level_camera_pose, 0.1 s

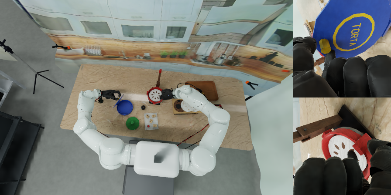R 173 1208 544, 6 97 25, 98 0 -22, 30, tips -30 -114 187, -12 -158 201, -24 -119 108, -11 -113 98, 0 -120 88. L -219 1171 506, 80 26 -53, 32 57 76, 25, tips -41 135 200, -32 161 194, -32 128 106, -16 126 95, -5 130 83. Camera 1332, 1 92 40, 100 -1 0
R543802386506597525598500478030t500500500i500500500m500500500r500500500l500500500 L445793376580526447532557576025t500500500i500500500m500500500r500500500l500500500

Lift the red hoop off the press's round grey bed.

R543805386506597525598500479027 L442789378580526446532558575029t501500500i500499500
